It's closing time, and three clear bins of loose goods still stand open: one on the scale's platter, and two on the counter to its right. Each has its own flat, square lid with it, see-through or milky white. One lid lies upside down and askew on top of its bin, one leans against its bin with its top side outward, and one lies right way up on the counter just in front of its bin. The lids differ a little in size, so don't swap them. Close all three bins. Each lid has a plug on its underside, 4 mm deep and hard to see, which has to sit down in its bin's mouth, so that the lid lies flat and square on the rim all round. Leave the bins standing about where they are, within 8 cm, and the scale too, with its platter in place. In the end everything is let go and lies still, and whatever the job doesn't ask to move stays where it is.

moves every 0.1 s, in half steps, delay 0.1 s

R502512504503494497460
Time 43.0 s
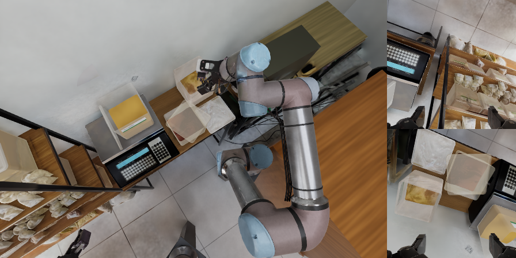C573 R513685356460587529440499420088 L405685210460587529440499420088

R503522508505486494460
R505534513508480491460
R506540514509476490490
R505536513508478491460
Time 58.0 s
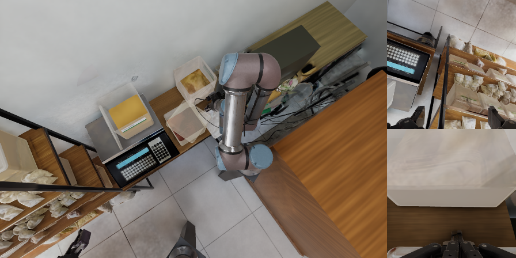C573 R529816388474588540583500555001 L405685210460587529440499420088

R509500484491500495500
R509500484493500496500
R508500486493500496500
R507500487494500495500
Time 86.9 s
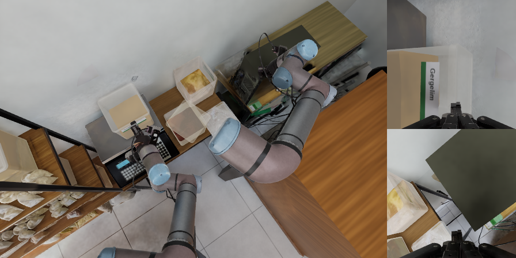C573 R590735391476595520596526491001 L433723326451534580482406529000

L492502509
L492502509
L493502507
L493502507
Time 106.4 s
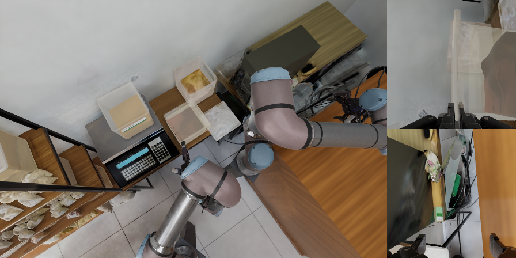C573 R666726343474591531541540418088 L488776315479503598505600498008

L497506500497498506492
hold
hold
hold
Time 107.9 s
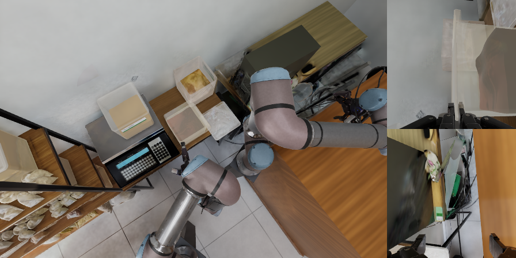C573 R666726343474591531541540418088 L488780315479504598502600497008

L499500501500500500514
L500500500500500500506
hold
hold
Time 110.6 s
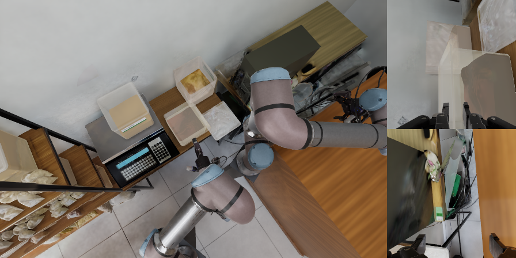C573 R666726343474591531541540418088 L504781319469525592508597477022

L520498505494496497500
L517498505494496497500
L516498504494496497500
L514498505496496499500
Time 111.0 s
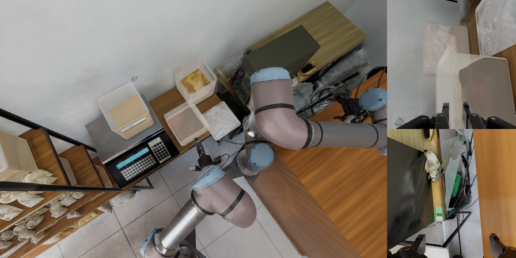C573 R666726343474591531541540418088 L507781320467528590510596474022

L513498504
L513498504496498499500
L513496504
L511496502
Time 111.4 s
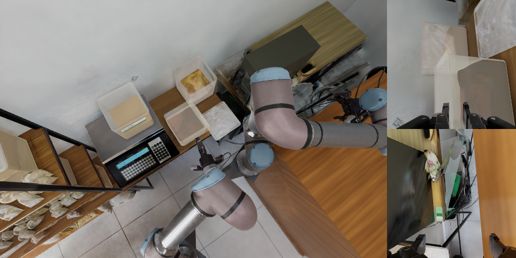C573 R666726343474591531541540418088 L508781320466530589510596472022

L510496504496498499500
L509498502
L509498502
L509498502
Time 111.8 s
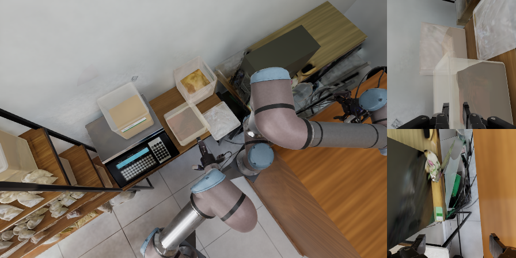C573 R666726343474591531541540418088 L510781320466531589511595471022

L509498502497498497500
L509498502
L509496502
L509496502497498497500
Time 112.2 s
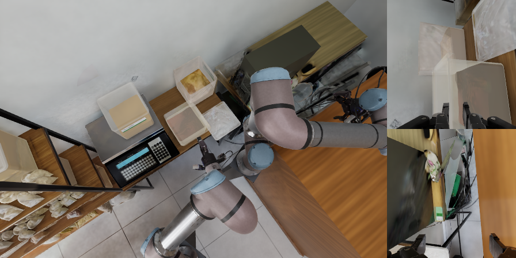C573 R666726343474591531541540418088 L511781320465532588512595470022

L509498502
L507498504
L506498503
L503498503
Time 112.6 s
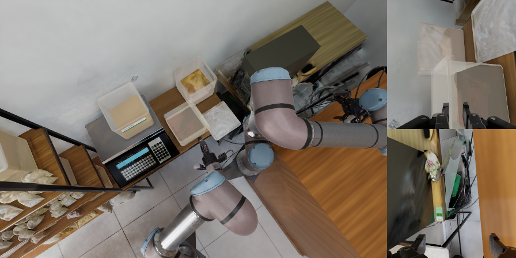C573 R666726343474591531541540418088 L512781321465533588512594469022

L503496503
hold
hold
hold
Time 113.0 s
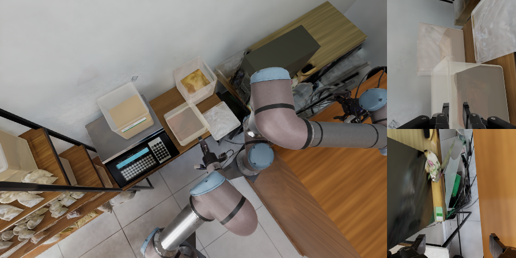C573 R666726343474591531541540418088 L512781321465534587513594469022

hold
hold
hold
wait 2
L500504503499500501478
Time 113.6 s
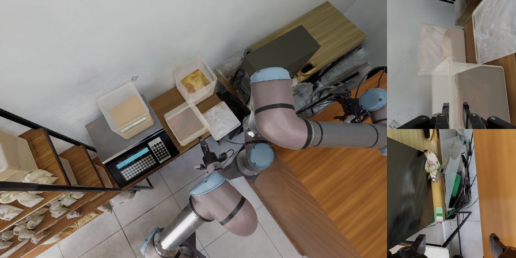C573 R666726343474591531541540418088 L512780321465534587513594469022

L503504506499498501478
L502504507499498501478
L499504507
L493502513500500500491
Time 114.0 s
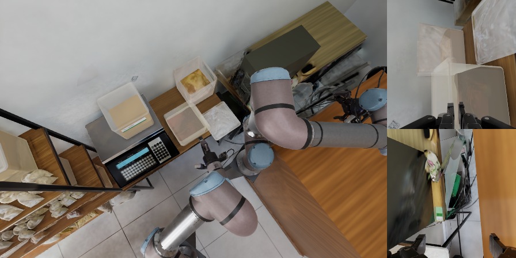C573 R666726343474591531541540418088 L512780322465534587513594469005

L488500516
L485500519
L488502516
L486502515
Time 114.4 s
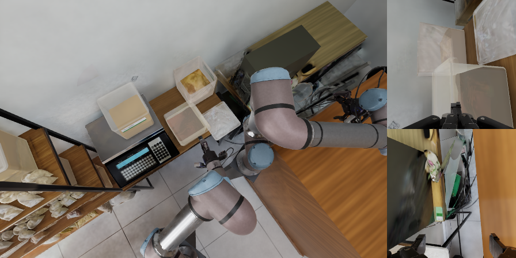C573 R666726343474591531541540418088 L512780323465534587513594469000

L486502515
L486502515
L488502513
L489502512
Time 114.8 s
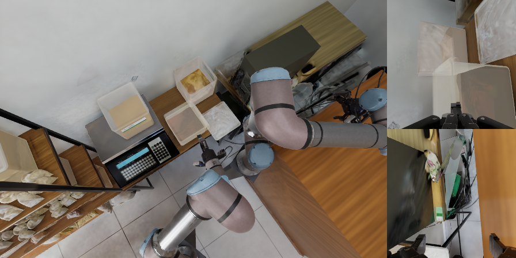C573 R666726343474591531541540418088 L510780325465534587513594469000

L489502512
L491502510
L491502510
L492502509
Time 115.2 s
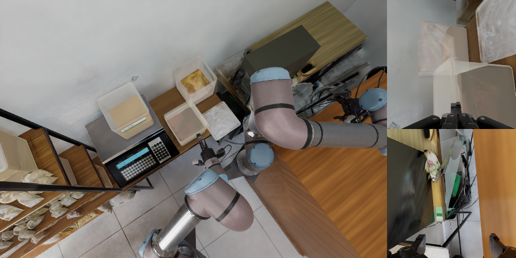C573 R666726343474591531541540418088 L509780327465534587513594469000

L492502509
L493502507
L493502507
L493502507
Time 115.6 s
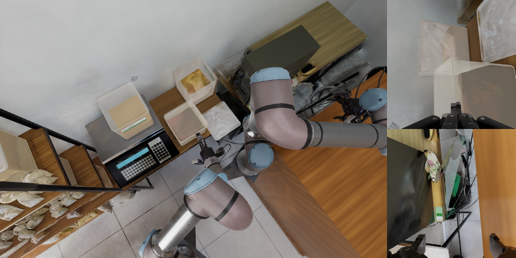C573 R666726343474591531541540418088 L509780328465534587513594469000

L495502506
L495502506
L493504505
L493504505
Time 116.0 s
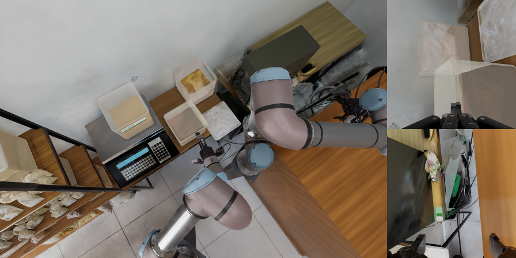C573 R666726343474591531541540418088 L508780329465534587513594469000

L492504506
L493504507
L495504506
L496504504
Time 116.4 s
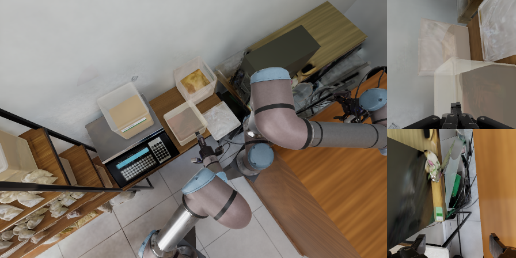C573 R666726343474591531541540418088 L508780329465534587513594469000

L496504502
L497504500
L497502500
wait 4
L505496488
L509492478
L510490477
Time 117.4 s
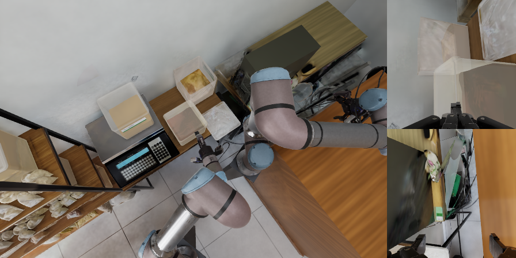C573 R666726343474591531541540418088 L507780329465534587513594469000

L519494474505498486526
L524498476509496470526
L529506478514494456526
L532508477517492445526
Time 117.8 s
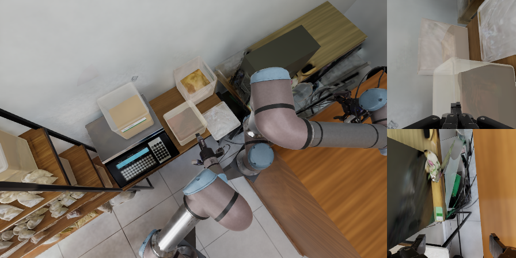C573 R666726343474591531541540418088 L509780327466534587517594470006

L533512479519492441513
L535516480519492438500
L533520482517492437500
L533520484518494435500
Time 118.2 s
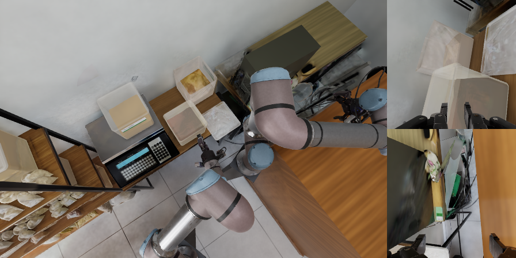C573 R666726343474591531541540418088 L512781324471535589540589478026

L531522487518494435500
L529524489516494436500
L528526490516492436500
L527528492513492436500
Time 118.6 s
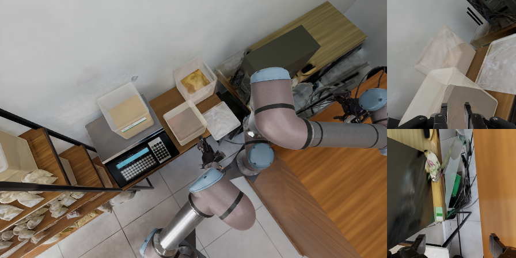C573 R666726343474591531541540418088 L516784323478535591563576485026

L528530493513492436500
L527532495513492436500
L527532497511492434500
L525534499511492434500
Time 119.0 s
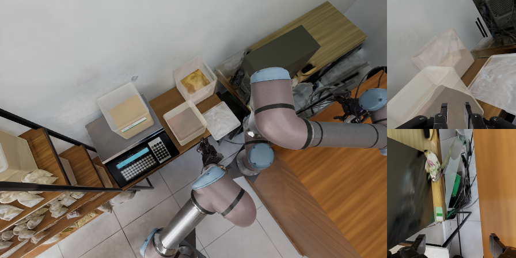C573 R666726343474591531541540418088 L519787322484535592581558492026

L524534498511492434500
L521536498510492433500
L521536498508490435500
L521536498508490435500
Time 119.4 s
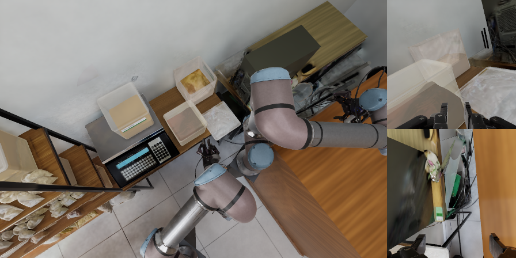C573 R666726343474591531541540418088 L522792322491535593594534497026

L521536498508490435500
L520534496507492433500
L520534496506492435500
L521534495506492435500
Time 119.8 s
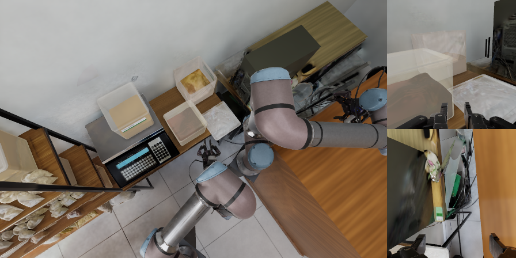C573 R666726343474591531541540418088 L524796321496533594600507501026

L521532495506492435500
L521532492506492435500
L522532491506494435500
L522532491507494433500
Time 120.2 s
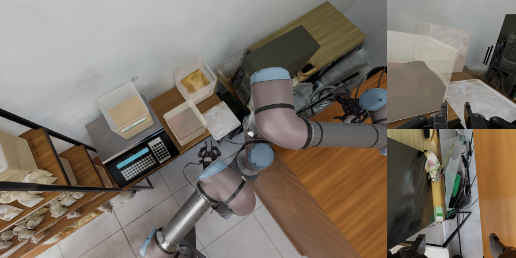C573 R666726343474591531541540418088 L526800321502531595598480504026

L524530489507494433500
L524530489507494433500
L525528490507496433500
L527528492506496435500
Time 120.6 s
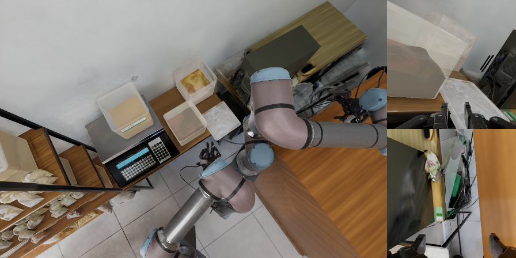C573 R666726343474591531541540418088 L529804319508527596588454506026

L527528492506496435500
L525528493506496435500
L525528496507496433500
L525528496507496433500
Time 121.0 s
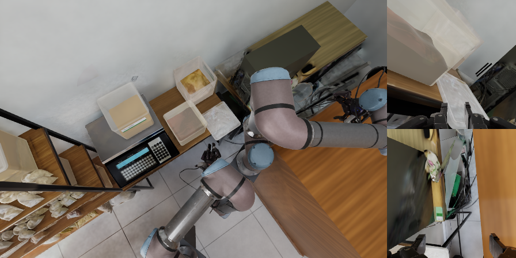C573 R666726343474591531541540418088 L532807319512522597572431506026

L521522498506498449500
L520520499506498452500
L518520501505498456500
L516518501505498459500
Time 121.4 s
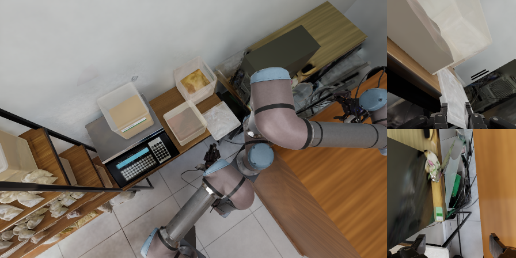C573 R666726343474591531541540418088 L534810318515516598554416505026

L516518501504498460500
L514516502504500460500
L514516502504500463500
L513514504504500466500
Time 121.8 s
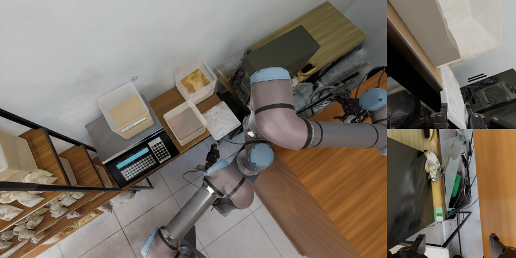C573 R666726343474591531541540418088 L536812319517511598539408504026

L513514504503498470500
L513512504503498473500
L511512502502498474500
L510510504503498476500
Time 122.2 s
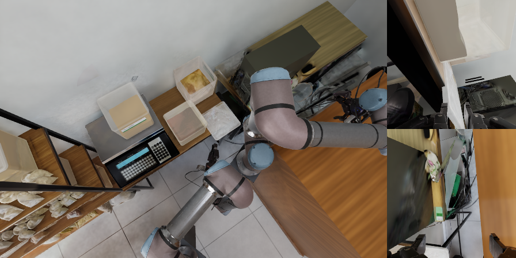C573 R666726343474591531541540418088 L537814319518507598527404503026

L509510502503500479500
L509508502502500480500
L507506501502500483500
L507506501502500486500
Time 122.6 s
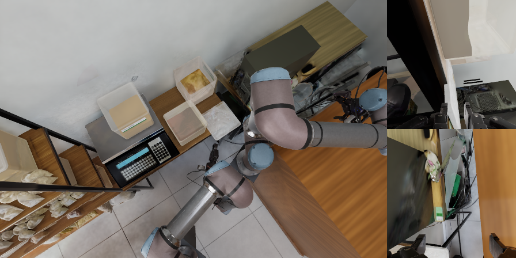C573 R666726343474591531541540418088 L538815320518505598518402502026

L507506501502500486500
L506506503501500487500
L506506503501500487500
L506506503501500487500
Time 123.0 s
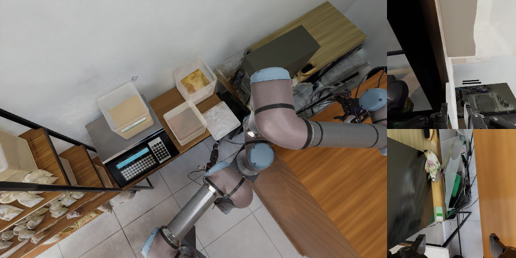C573 R666726343474591531541540418088 L538816320518503598512401501026

L506506503502500486500
L506506503502500486500
L507506501502498486500
L507506501502498486500
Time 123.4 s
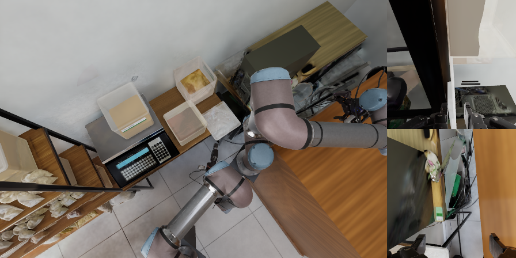C573 R666726343474591531541540418088 L539817320518502598507400500026

L507506501501498487500
L504504501501500490500
L504502501501500493500
hold
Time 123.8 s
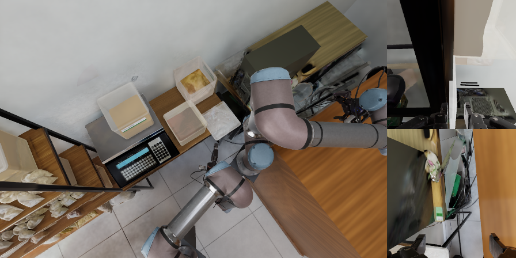C573 R666726343474591531541540418088 L539818321517500599502400500026

hold
hold
hold
hold
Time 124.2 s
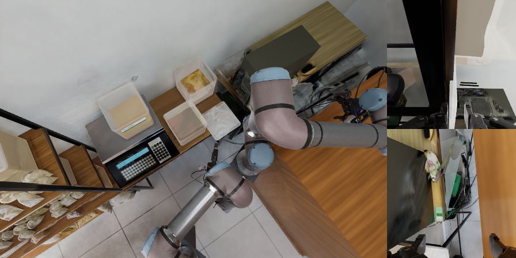C573 R666726343474591531541540418088 L540818321517499599500400499026

L507500510
L511498521
L511498524
L514498532
L514494538
L514494535
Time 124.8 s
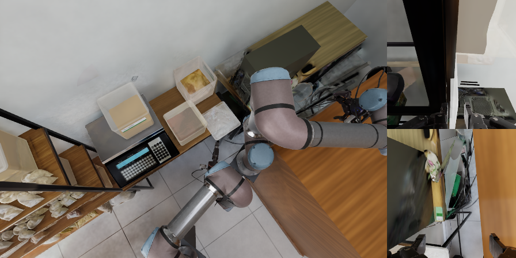C573 R666726343474591531541540418088 L541818323517500598500400500026

L516494536
L516494539
L514494535
L513494539
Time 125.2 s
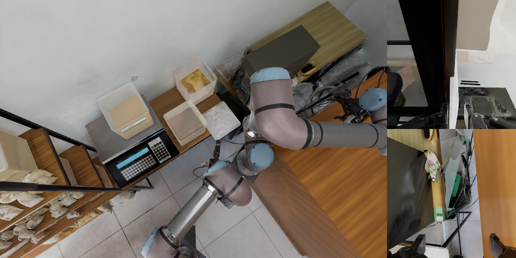C573 R666726343474591531541540418088 L543818327517500598500400500026

L510494542
L508494545
L506494549
L505494542
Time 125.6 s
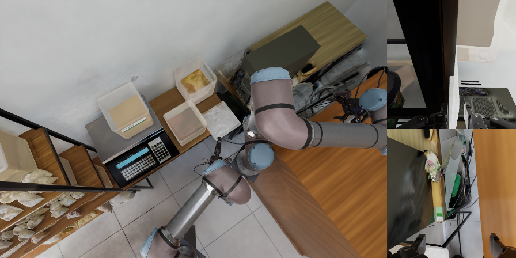C573 R666726343474591531541540418088 L545818332517500598500400500026

L504496537
L502496524
L501496517
L499496510500498500474
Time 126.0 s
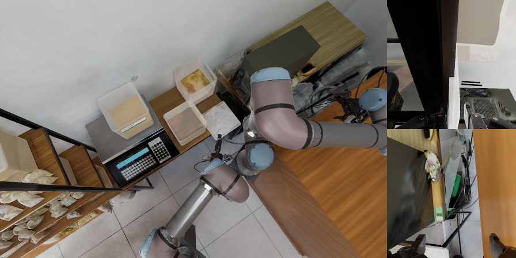C573 R666726343474591531541540418088 L546818336517500598500400500026

L497496506500498500474
L499496504500498500474
L497496503
L500496503500500500487
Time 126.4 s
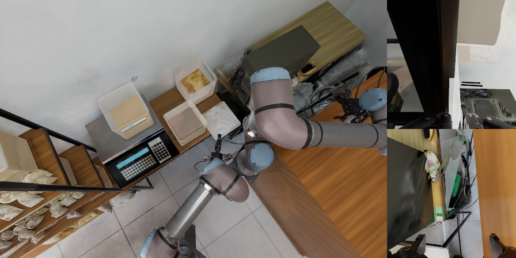C573 R666726343474591531541540418088 L545818337517500599500400500011

L500496503500500500492
L500498500500500500492
L500498500500500500492
hold
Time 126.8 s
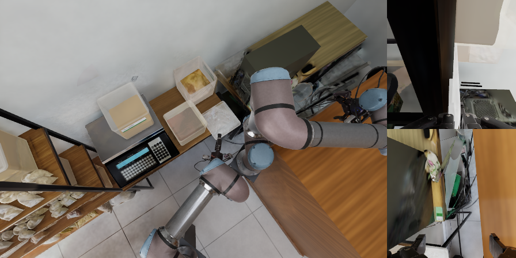C573 R666726343474591531541540418088 L546817337517500599500400500008

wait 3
L500490500
L500478500
L500466506
L498460511497500500492
L498458517
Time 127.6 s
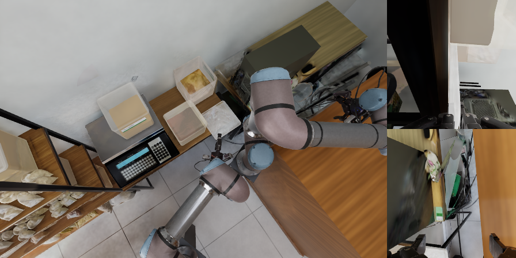C573 R666726343474591531541540418088 L546815337517500599500400500008

L497458521494500500492
L498458523
L498458523
L497458521494500500492
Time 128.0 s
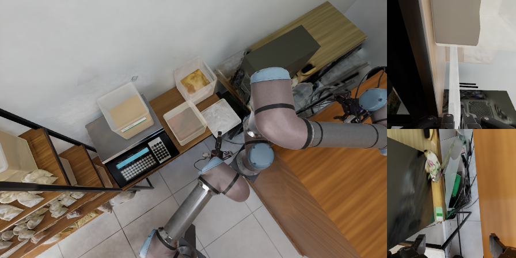C573 R666726343474591531541540418088 L545810339517501599500400501008

L498458520
L498456520496502502492
L497456519
L497454519496502502492
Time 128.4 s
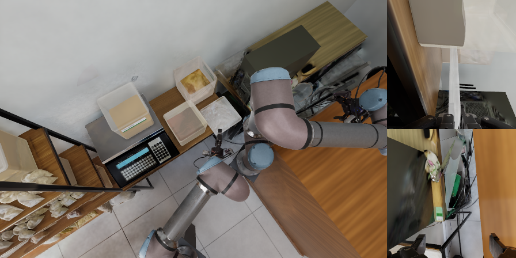C573 R666726343474591531541540418088 L545805342517503599500400503008

L497456519
L496456516496502502492
L496454516497504503492
L496454513496504504492
